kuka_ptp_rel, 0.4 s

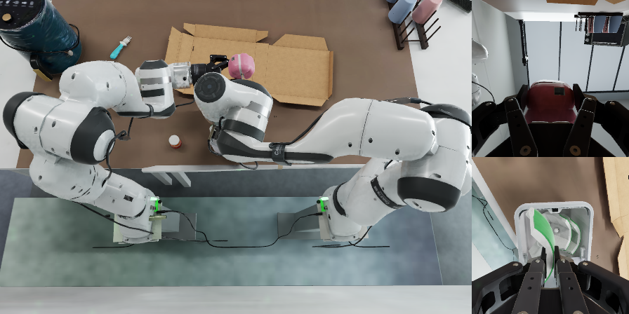R joints 54 -10 14 -122 -8 112 6, 209 45 219, 14 -7 -99, 90 -40 15, 10. L joints -24 -1 -1 -144 -112 105 -34, 412 1 212, 6 -100 0, 100 6 0, 64. Camera -156 16 1131, 27 0 -96, -1 -100 0

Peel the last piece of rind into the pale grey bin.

R: PTP_REL {A1 0.01, A2 1.22, A3 0.01, A4 -5.26, A5 -0.82, A6 6.34, A7 1.28}
R: GRIP(0.0)
L: GRIP(23.8)
